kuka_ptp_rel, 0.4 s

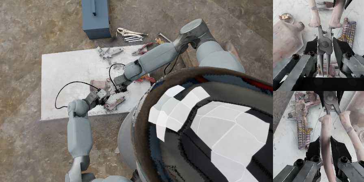R joints -24 52 -55 91 34 -35 -8, 346 -11 126, 16 44 -88, 94 -34 0, 16. L joints 36 -59 22 -77 12 14 57, 374 46 122, -4 -50 -86, -100 9 -1, 23. Camera 126 29 1219, 11 -12 -99, -75 -66 0

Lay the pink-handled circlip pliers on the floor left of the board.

R: PTP_REL {A1 0.03, A2 0.03, A3 0.18, A4 0.08, A5 0.01, A6 -0.10, A7 -0.06}
R: GRIP(26.9)
L: PTP_REL {A1 0.09, A2 -0.01, A3 -0.01, A4 -0.01, A5 0.01, A6 -0.02, A7 -0.01}
L: GRIP(0.0)
